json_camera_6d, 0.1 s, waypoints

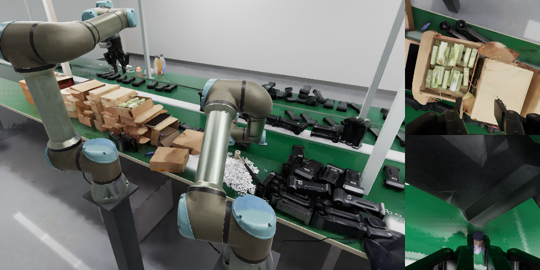R 142 -32 1493, -4 27 96, -100 3 -4, 13. L -439 -342 1246, 3 83 56, -96 -13 24, 44. Camera 710, 0 -87 -49
{"right": {"position": [0.142, -0.032, 1.493], "rotation": [0.040, 0.963, -0.265, -0.999, 0.030, -0.045], "gripper": 0.013}, "left": {"position": [-0.439, -0.342, 1.246], "rotation": [-0.272, 0.548, -0.791, -0.962, -0.129, 0.242], "gripper": 0.044}}

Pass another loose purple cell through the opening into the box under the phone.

{"right": {"position": [0.132, -0.058, 1.479], "rotation": [0.046, 0.963, -0.266, -0.998, 0.033, -0.051], "gripper": 0.000}, "left": {"position": [-0.438, -0.343, 1.247], "rotation": [-0.267, 0.548, -0.793, -0.963, -0.129, 0.236], "gripper": 0.044}}
